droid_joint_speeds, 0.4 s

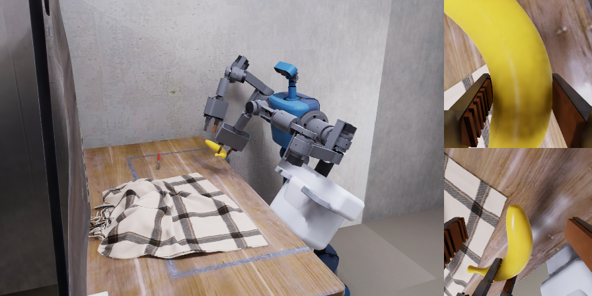R joints 42 93 -65 -74 -89 -56, 418 -71 198, 36 12 -93, -75 -56 -36, 68. L joints -31 69 -95 -105 65 36, 395 53 115, 26 -47 -84, -85 29 -43, 35. Camera 994 1676 771, -32 -88 -34, -94 34 0

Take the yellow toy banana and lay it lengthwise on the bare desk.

[-0.09, 0.17, -0.06, -0.02, 0.18, 0.27, 0.00, 0.00, 0.00, 0.00, 0.00, 0.00, 0.00, 1.00]
